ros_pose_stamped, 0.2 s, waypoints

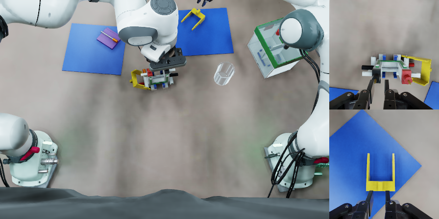R 658 -169 105, -18 16 -97, 65 76 0, 23. L 305 0 180, 0 0 -100, -20 98 0, 21. Camera -172 1 1146, 29 0 -96, 1 -100 1
right_pose: {position: {x: 0.6581, y: -0.1689, z: 0.1054}, orientation: {x: -0.344, y: -0.931, z: -0.043, w: 0.114}}
right_gripper: {position: 0.0234}
left_pose: {position: {x: 0.3052, y: -0.0004, z: 0.1800}, orientation: {x: 0.103, y: -0.995, z: 0.001, w: 0.002}}
left_gripper: {position: 0.0208}

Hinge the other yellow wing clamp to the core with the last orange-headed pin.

right_gripper: {position: 0.0239}
left_pose: {position: {x: 0.3094, y: -0.0093, z: 0.1728}, orientation: {x: 0.090, y: -0.996, z: 0.000, w: -0.001}}
left_gripper: {position: 0.0211}
